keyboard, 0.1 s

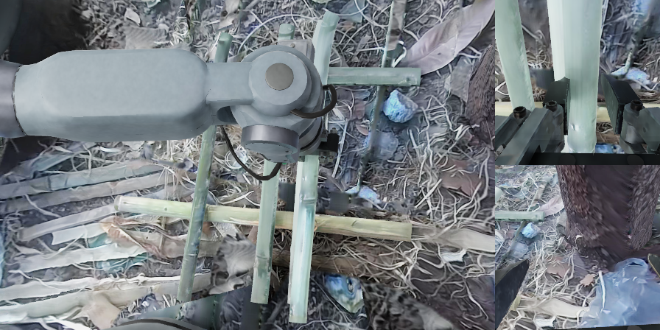R 185 645 47, 0 58 82, 100 2 -1, 101. L -104 771 182, -1 100 -1, 99 1 -12, 26. Camera 866, -26 94 22, 96 26 0

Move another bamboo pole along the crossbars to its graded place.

L> d2 s1 x26
